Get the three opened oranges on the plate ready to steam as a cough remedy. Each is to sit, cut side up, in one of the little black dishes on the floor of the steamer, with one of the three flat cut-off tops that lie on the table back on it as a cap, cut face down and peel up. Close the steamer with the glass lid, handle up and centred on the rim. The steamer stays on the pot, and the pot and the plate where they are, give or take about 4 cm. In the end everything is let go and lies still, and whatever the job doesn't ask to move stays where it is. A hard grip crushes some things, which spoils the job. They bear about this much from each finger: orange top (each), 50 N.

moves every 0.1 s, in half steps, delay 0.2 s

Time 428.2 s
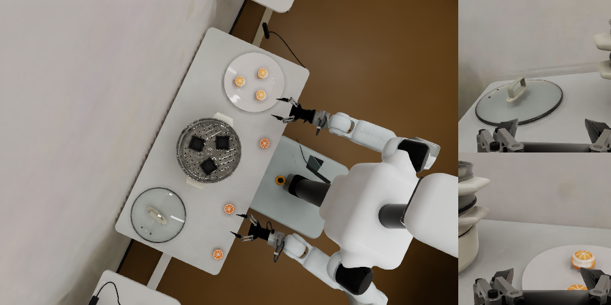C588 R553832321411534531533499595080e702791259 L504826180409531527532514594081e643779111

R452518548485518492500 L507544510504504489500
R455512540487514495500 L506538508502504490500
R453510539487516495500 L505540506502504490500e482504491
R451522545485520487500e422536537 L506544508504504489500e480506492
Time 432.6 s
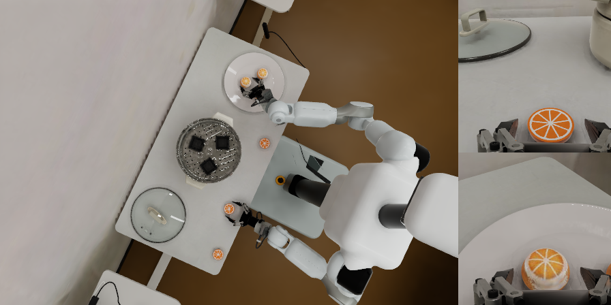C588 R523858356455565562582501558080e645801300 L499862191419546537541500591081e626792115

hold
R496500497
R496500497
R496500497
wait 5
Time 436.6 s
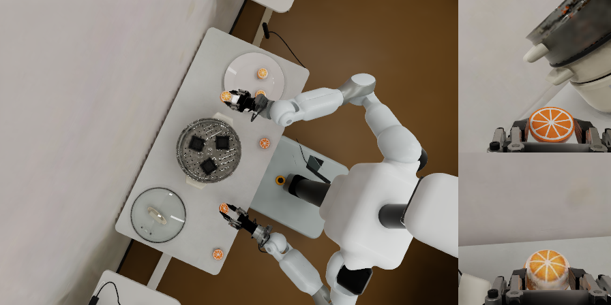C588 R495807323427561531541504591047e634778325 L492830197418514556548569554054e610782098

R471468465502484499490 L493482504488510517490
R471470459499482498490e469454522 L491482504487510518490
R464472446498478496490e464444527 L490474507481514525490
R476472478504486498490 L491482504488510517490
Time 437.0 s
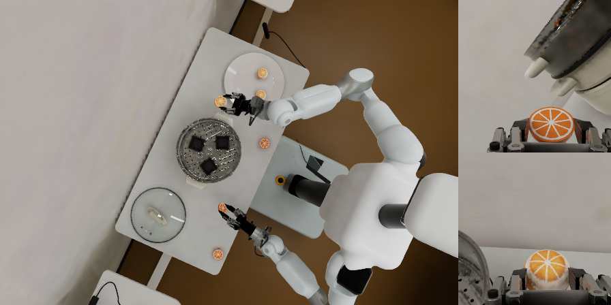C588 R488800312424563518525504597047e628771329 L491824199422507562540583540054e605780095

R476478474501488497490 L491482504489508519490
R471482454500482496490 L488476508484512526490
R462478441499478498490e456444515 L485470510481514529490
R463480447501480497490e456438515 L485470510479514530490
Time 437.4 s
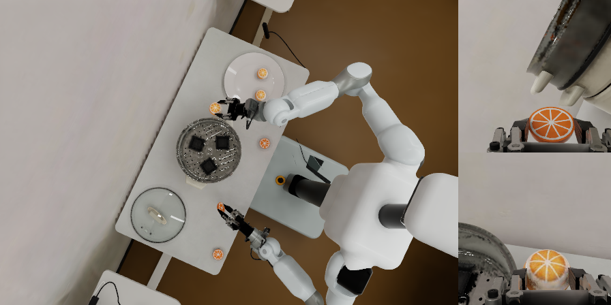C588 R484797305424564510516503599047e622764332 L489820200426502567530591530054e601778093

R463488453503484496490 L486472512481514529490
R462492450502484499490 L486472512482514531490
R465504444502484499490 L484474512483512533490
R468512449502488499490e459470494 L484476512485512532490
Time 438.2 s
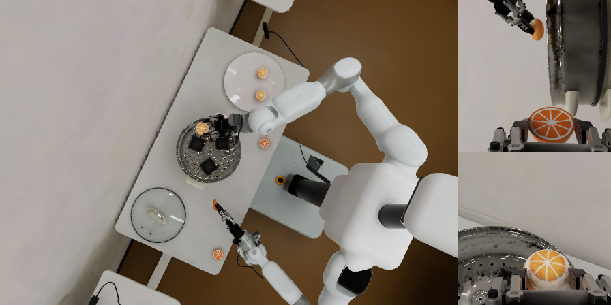C588 R470798285425566495495502600047e606752331 L485807206443490581487599503054e587775092

R481538458500494500490e468478489 L479480515487510536490
R482532464 L478480513488508535490
R481528471 L479482515490508534490
R487526473501498502490e477486489 L480484514490508534490
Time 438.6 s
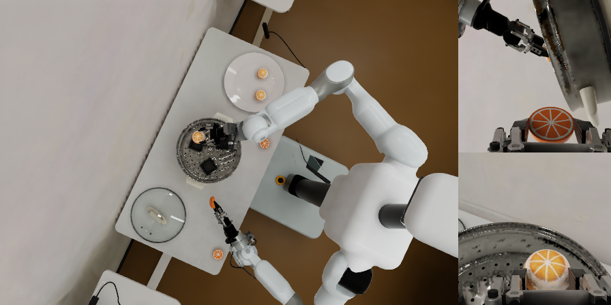C588 R465805277424565493492502600047e600751328 L482802210453484587462592496054e581776094

R495520485e483474497 L484492508495504521490
R496518493 L484494508495504518490
R495514494 L488492512495504522490
R497518490502498499490 L485490510495502522490
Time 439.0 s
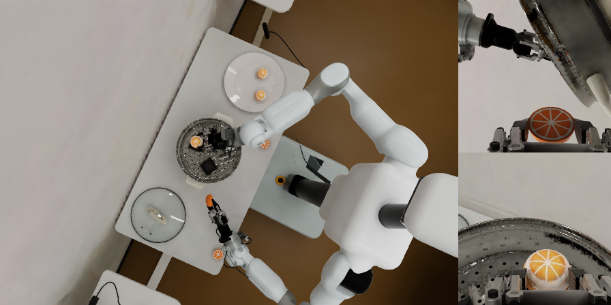C588 R463809274424564493492501600047e597749326 L480800213461481590445583494054e575778097

R499514494e491482500 L492498506497502513490
R499514498e492478502 L489498505498502510490
R498512501 L491496509496504515490
R500514500 L489494510498504519490
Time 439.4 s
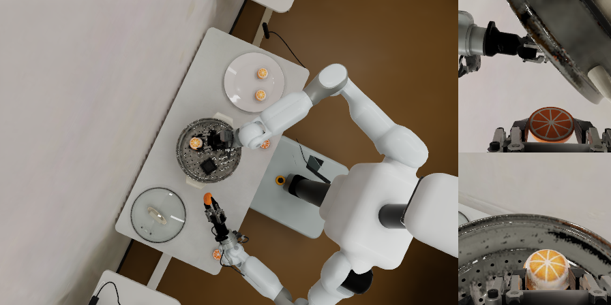C588 R463811272424565493491501600047e595748325 L479798215466478591435576494054e572780100

R501514497 L487494509498502519490
R502512499 L489500505498500510490
R502508499e496490502 L494500501
Re496488502
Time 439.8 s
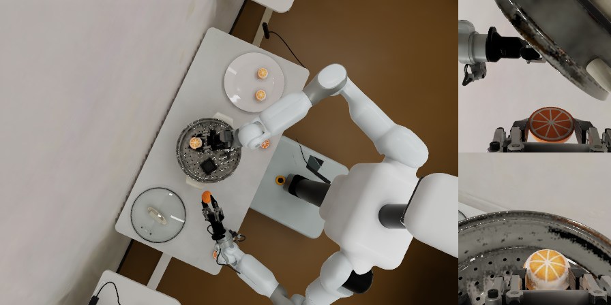C588 R463813272424565493491500600047e594747325 L477797216470476593427568494053e569781102

hold
hold
hold
hold
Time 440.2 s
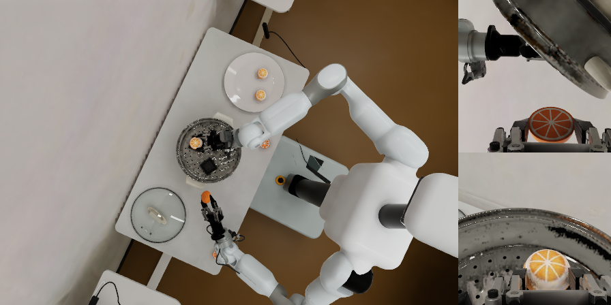C588 R463814272424565493491500600047e594746325 L477797216470476593427568494053e569782103

hold
R500510500
R502518499
R502522499
R502520499
R501518502
R503518501
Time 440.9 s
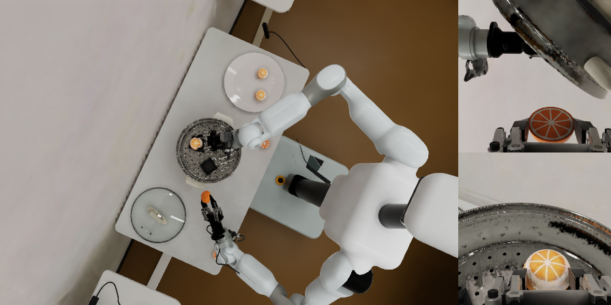C588 R463817272424565493491501600047e594747325 L477797216470476593427568494053e569782103

R503518501
R502514499
R500508500
Re496490502
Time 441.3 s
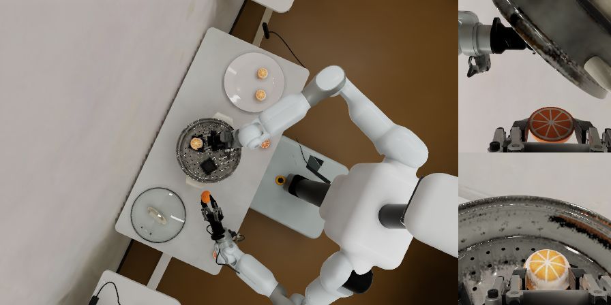C588 R463820272424565493491501600047e594748324 L477797216470476593427568494053e569782103

Re498490501
hold
hold
hold
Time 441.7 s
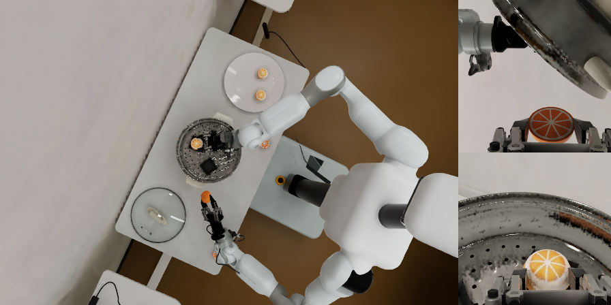C588 R463820272424565493491501600047e593747324 L477797216470476593427568494053e569782103

hold
hold
R500500500500500500529
R500500500500500500529
R500500500498500501522
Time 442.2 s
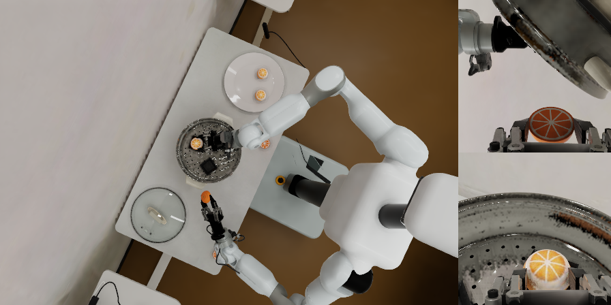C588 R463820272424565493491501600053e593747324 L477797216470476593427568494053e569782103

R500500500500500500507
hold
hold
hold
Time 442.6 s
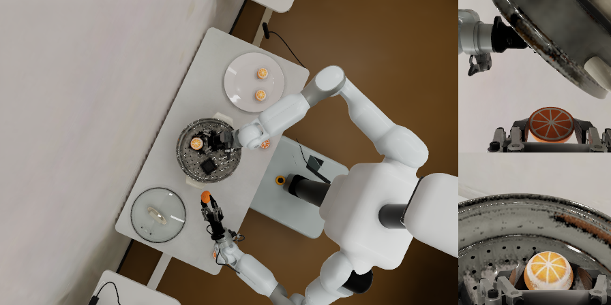C588 R463820272424565493491501600076e594747325 L477797216470476593427568494053e568782103

hold
R512476501 L495494507498504514490
R523450502 L490490516495506527490
R524430495496500500500 L481488516496506529490
R524426490493500499500 L484490517495506527490
R521432488 L485494514496504524490
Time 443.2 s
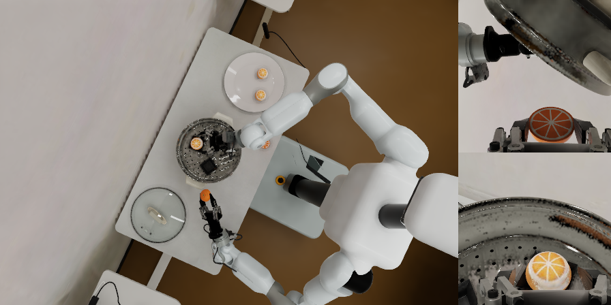C588 R467813272425566492491502600076e596744327 L476796219478474594417555496053e565783106

R520432481495502498500 L487492513496504524490
R521432474492502497500 L487494515495504522490
R518426469490502498500 L486490516496504524490
R511450481493502499500 L492494511498504514490
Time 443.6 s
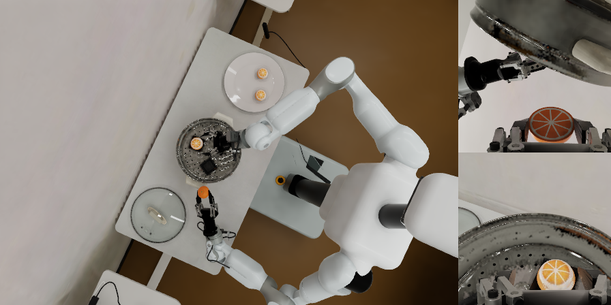C588 R471801268427567490492507599076e598740329 L474794223486474596408539498053e559785112

R511450477493502499500e497462504 L490496512498504514490
R518446473492502497500e495456503 L491494518497504521490
R517430467493500499500 L488488521498504523490
R511452477 L493494513498502514490
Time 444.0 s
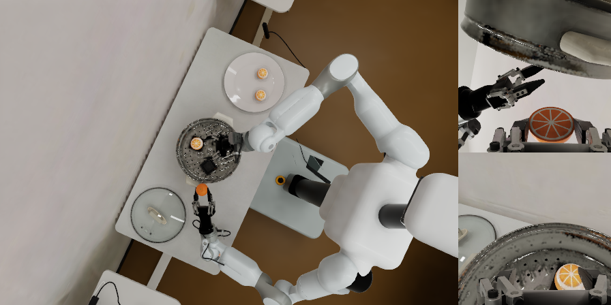C588 R475789262428568487495514599076e597734330 L473793226495474596403523501053e554785117

R508458467494502496500 L491494518498504519490
R512460452488504490500e475468486 L493492530496506529490
R506458450491502496500e477464485 L488486526498504523490
R496476455494502496500 L492488529497504521490
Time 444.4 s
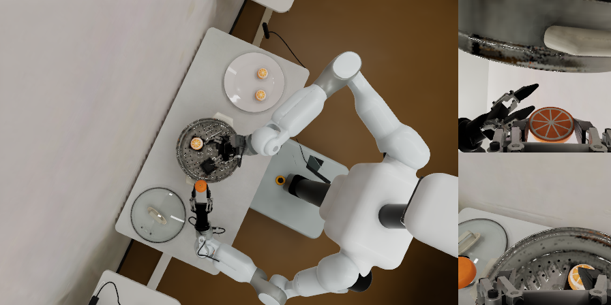C588 R478782256431571484498520598076e595730329 L472792231502476597400509504053e549785122

R497500445491504491500 L496492538497506526490
R490510440491504491500 L500484545500506527490
R487514437492504493500 L499488543499504525490
R492512462496502496500 L499494525500504513490
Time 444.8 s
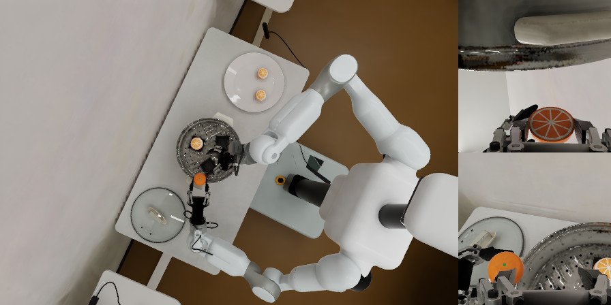C588 R477780247434573482502525597076e589727325 L472789238510478597401491508053e543785129

R490514471496500497500 L497496508
R484520477496500497500 L496502497
R488516479
R488516486
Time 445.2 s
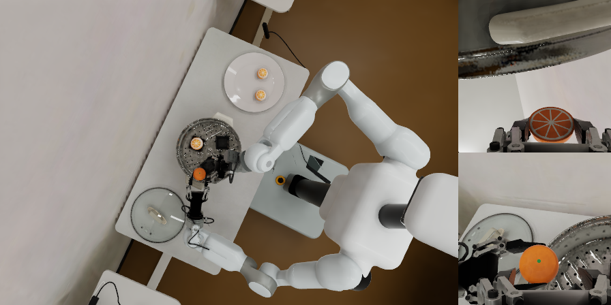C588 R474784241436574481504528596076e584728320 L472789241513479597402485510053e541784133

R487518491
R487520493
R493514495e492494493
R493510495e492492493
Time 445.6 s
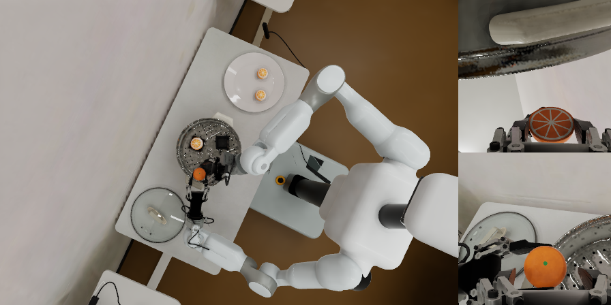C588 R472787239436575481504528596076e582729318 L472789241513479597402485510053e541784133

R491508496
R488510495
R490512494
R493510495
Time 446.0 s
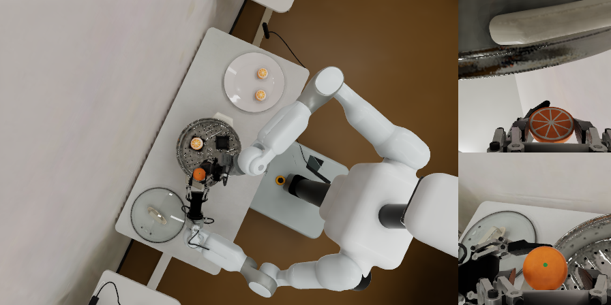C588 R470788238436575481504528596076e581729317 L472789241513479597402485510053e541784133

R496506497
hold
hold
hold
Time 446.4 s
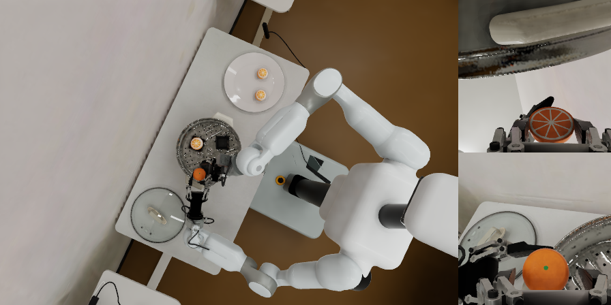C588 R469790238436575481504528596076e580729316 L472789241513479597402485510053e541784133

hold
R499500498499500498494
R499500498499502498494
R499498498500500500488
R501498497500500500488
R502498499500500500488
R500498500500500500488
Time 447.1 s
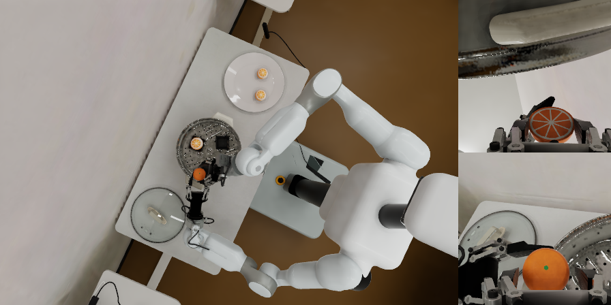C588 R469790238437575481504528596063e580729316 L472789241513479597402485510053e541784133

R500500500500500500488
R500500500500500500488
R501500502500500500488
R501500502500500500494
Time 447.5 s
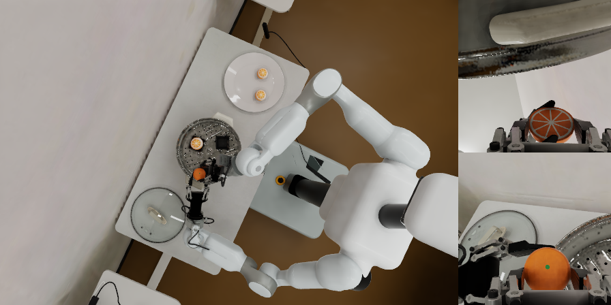C588 R469790238437575481504528596054e580729316 L472789241513479597402485510053e541784133

R500500500500500500494
R500500500500500500494
R500500500500500500504
hold
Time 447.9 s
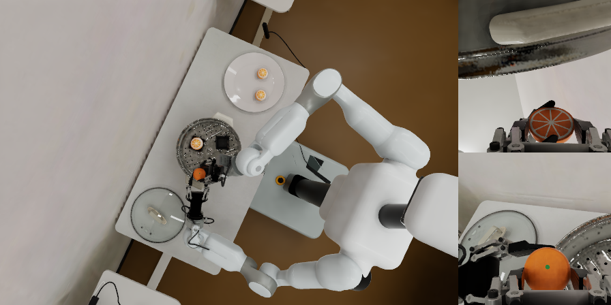C588 R469790238437575481504528596054e580729316 L472789241513479597402485510053e541784133

hold
L500500500500500500516
L500500500500500500516
L500500500500500500512
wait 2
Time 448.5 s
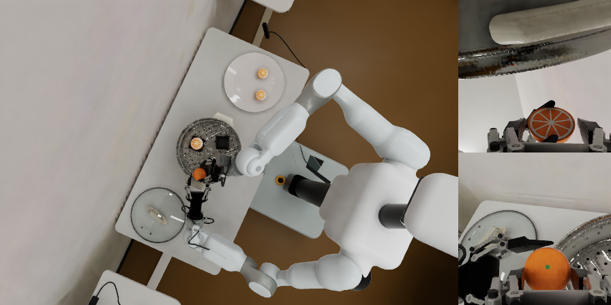C588 R469790238437575481504528596054e580729316 L472789241513479597402485510068e541784133

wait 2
R502496513 L496508470499498494500
R503492523 L494514443501496488500
R501492524 L494518443499496489500
R498498537505504497500 L500522446502496481500
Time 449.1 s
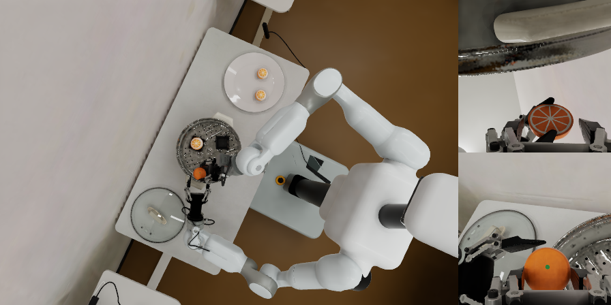C588 R470790240437575481504528596054e581729316 L471789235510478597401489508068e542784130

R496506551508508494500 L503524438506494472500
R494506541506506495500 L505522455504494480500
R491518545510508493500 L507520465503494479500
R489532555516512488500 L509516460507492470500
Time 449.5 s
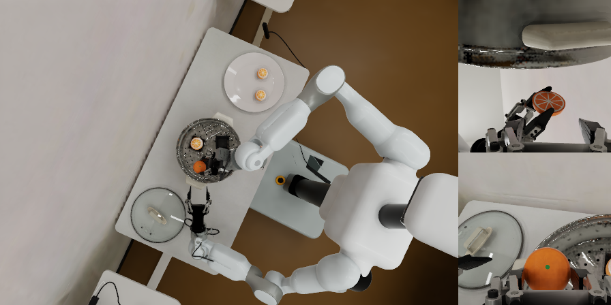C588 R469790247438577485508525597054e581727317 L471794225503475597400503504068e548785123

R486538556518514487500 L514528451506492463500
R484538553517512489500 L514528453506492463500
R485540550514510488500e478486473 L513524454507492465500
R486542549513510489500e479488475 L513524454507492465500
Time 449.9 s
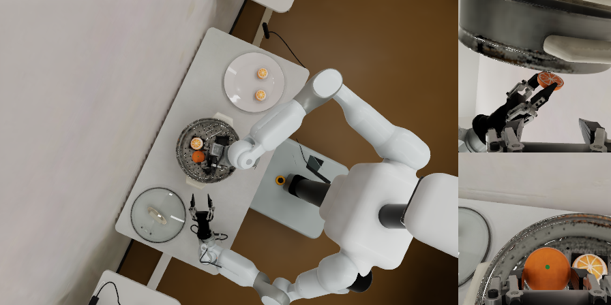C588 R467796259444583500518512598054e578726314 L472797215490470595404527498068e556785115

R485540546510506493500 L512524456506492463500
R486544540508504494500 L512522456506492463500
R488544535506504495500 L514522457507492465500
R492542524504504496500 L513522458508492467500
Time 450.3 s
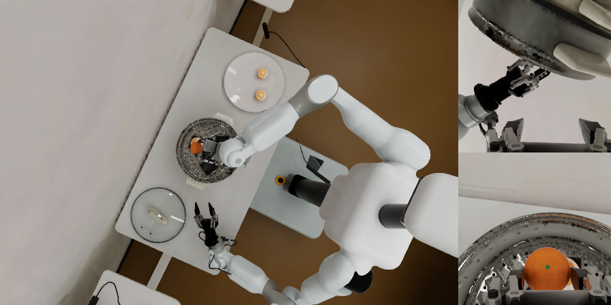C588 R464804268450586509524504597054e575726310 L473802206475470592415552494068e565784107

R496526511 L511514477504496480500
R499524503 L508510480503498483500
R498524501e496496496 L504508476506496481500
R501528502e496496496 L508514476505494482500
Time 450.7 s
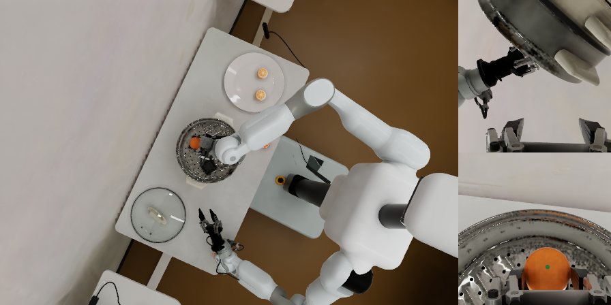C588 R463810272451587512526502597054e574728309 L475805199466471589426567493068e571781101

R499516503 L507508487503498487500
R498510501 L505504488502500490500
R497510499 L500504487502498490500
R499514498 L503508487502496490500
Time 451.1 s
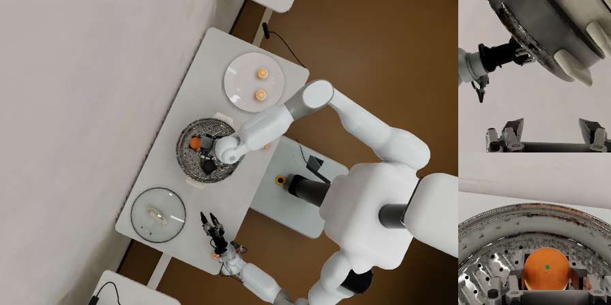C588 R463814272451587512526502597054e574728308 L475807195460473588435575493068e574779098

R501514497 L505506488504498491500
R501514497 L505506488504498491500
R501514497 L503506487502498490500
R499510498e496494496 L504502494501500493500
